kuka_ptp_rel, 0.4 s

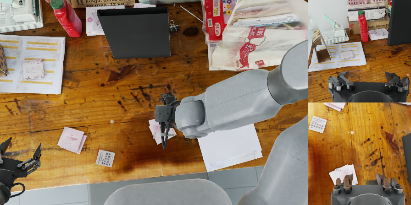R joints -122 -66 56 126 88 -20 16, 369 -68 122, 28 24 -93, 96 -9 26, 58. L joints 117 -68 -73 -137 -24 33 32, 297 330 202, 78 -23 -58, -28 -96 -1, 89. Camera 98 -23 1314, 24 -2 -97, -10 -100 0

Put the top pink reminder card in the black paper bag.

R: PTP_REL {A1 -1.22, A2 -0.41, A3 1.24, A4 -0.48, A5 4.02, A6 -0.85, A7 1.91}
R: GRIP(73.4)
